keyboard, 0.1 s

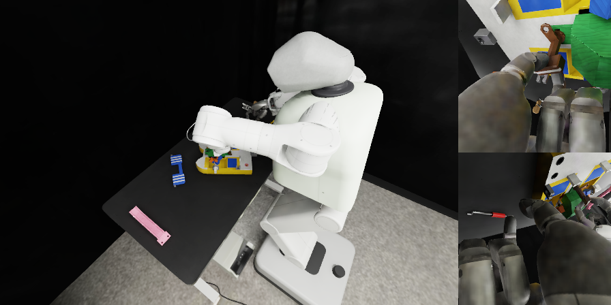R 138 826 1014, -37 87 -32, 67 1 -74, 15, tips -42 -84 194, -41 -105 194, -24 -79 96, -4 -83 91, 16 -88 80. L 1 836 806, 24 96 12, -48 1 88, 12, tips -40 84 193, -41 103 193, -25 76 100, -5 79 94, 14 83 85. Camera 935, 0 74 67, 100 0 0

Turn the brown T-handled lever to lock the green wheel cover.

L> e2 x12
